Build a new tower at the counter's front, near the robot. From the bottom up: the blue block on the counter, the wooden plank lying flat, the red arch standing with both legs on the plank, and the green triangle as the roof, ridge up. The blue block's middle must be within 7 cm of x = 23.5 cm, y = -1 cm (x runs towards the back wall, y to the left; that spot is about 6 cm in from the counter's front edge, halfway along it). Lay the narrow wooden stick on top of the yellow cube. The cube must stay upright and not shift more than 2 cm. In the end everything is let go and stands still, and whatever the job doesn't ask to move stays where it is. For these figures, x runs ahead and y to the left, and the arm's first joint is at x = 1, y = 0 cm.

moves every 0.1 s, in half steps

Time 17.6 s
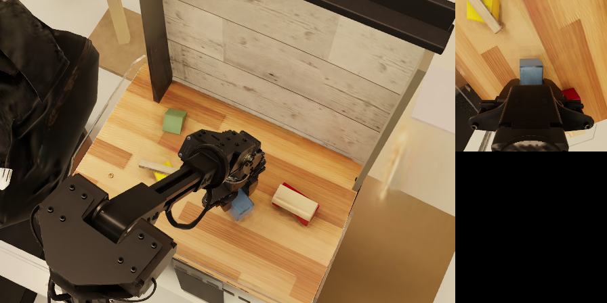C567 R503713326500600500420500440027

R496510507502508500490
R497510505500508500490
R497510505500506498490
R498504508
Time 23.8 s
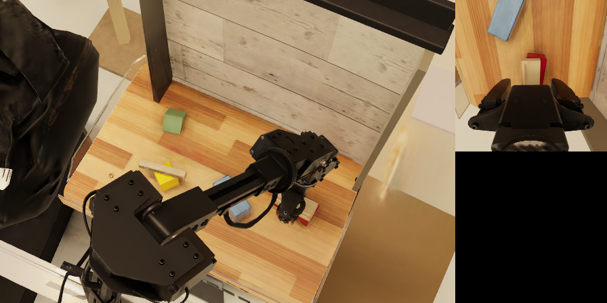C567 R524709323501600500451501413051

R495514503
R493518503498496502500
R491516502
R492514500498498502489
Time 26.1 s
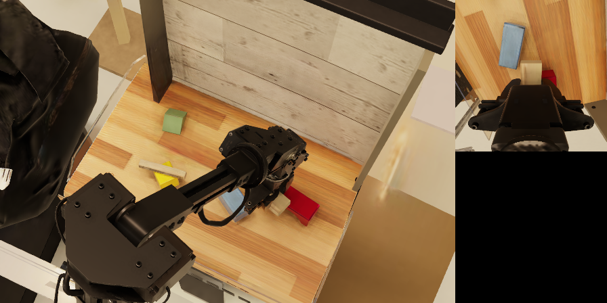C567 R514708325499600499432499427025

R465490511503512497490
R467494511505516497490
R465496509502514498490
R472494508502512498490
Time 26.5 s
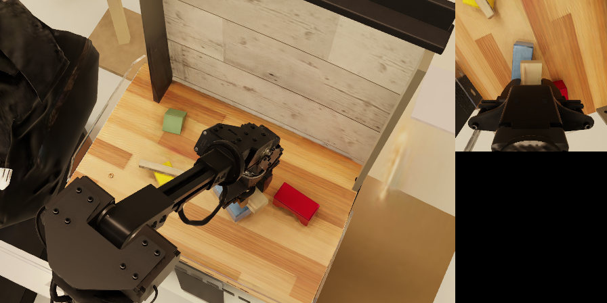C567 R507709326499600499424499435025

R480492508503508497490
R486496507502510498490
R490500506502512498490
R493504505502514498490
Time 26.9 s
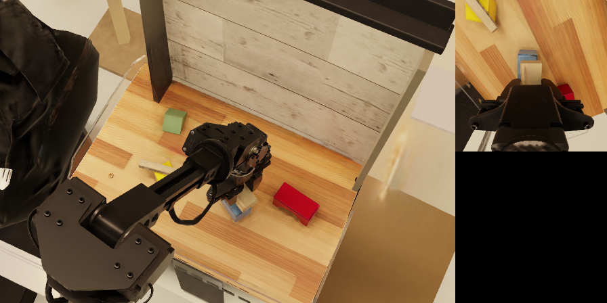C567 R504710327500600500419499442025

R491506502502512498490
R491506502500512500490
R493502503500510500490
hold
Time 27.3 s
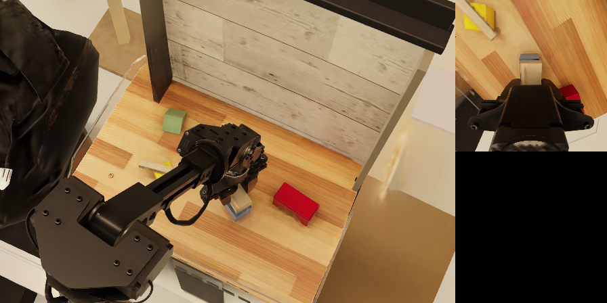C567 R502711327500600500415500447025

hold
hold
hold
R502504502
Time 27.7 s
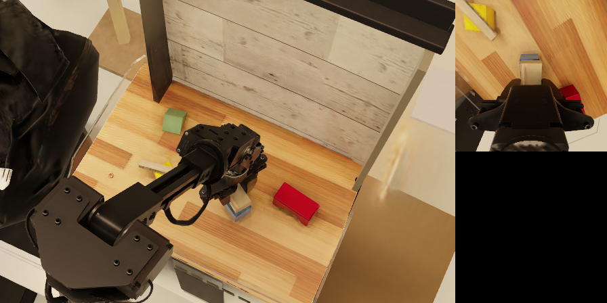C567 R502711327500600500415500448025

R500510500
R500512500
R500512500
R500512500
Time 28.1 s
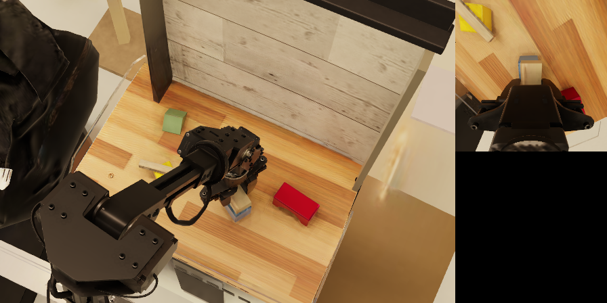C567 R503713327500600501415500448025

R500506498500500500516
R500504500500500500516
R500502498500500500511
hold
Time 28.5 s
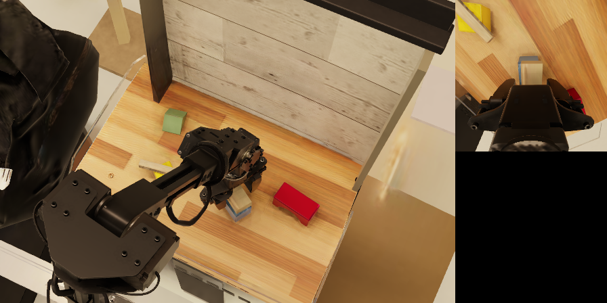C567 R503714327500600501415501448039

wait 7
R500482502
R500466502
R518458500500488498512
R538458496503478497512
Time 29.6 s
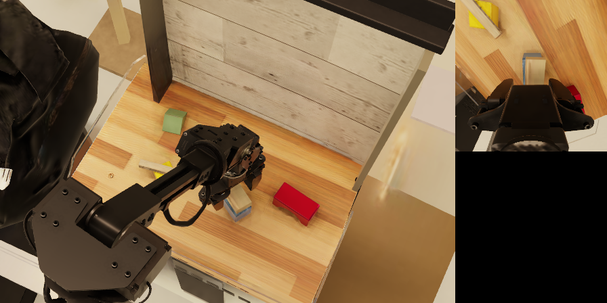C567 R503710327499600499418499442047

R562476497502474498507
R577490492500480498500
R559500490498490500500
R547508490498492502500
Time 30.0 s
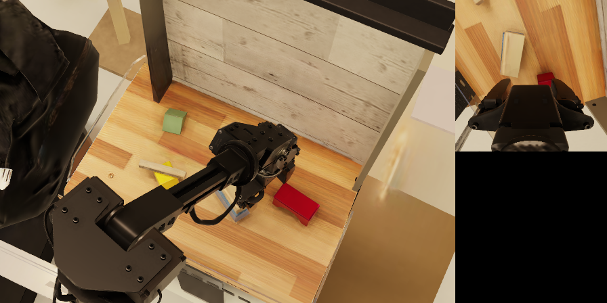C567 R514707326501600501428501431050

R544508493498488502500
R545508491498492500500
R537508492498494500500
R530506494500494500500
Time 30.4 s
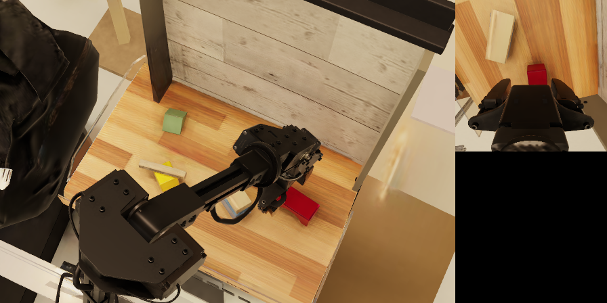C567 R520709325501600500433501425050

R526506495500492500500
R521510496500492500500
R521510498500492500500
R519510498500492500500
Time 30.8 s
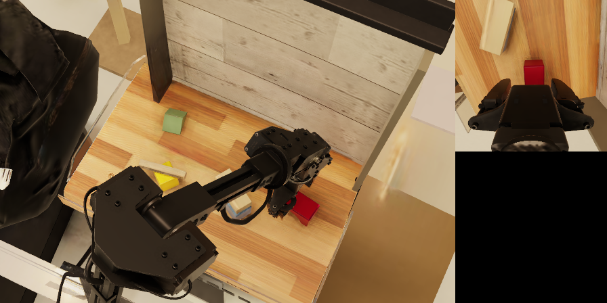C567 R522711325500600500438500421050

R519508498500492498500
R515506497
R513502499
R510500500
